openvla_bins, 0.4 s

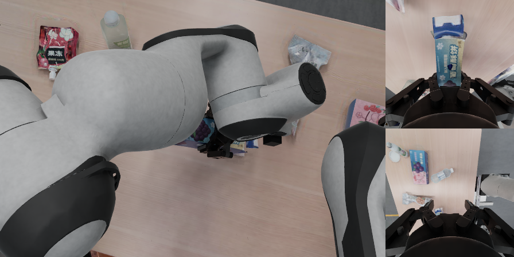R 283 69 766, -2 32 95, -27 91 -32, 85. L 26 12 1015, -49 25 84, -3 95 -30, 54. Camera 1066, 0 -31 -95

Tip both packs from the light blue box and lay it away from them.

128 128 128 128 128 128 255 134 128 125 129 109 135 161
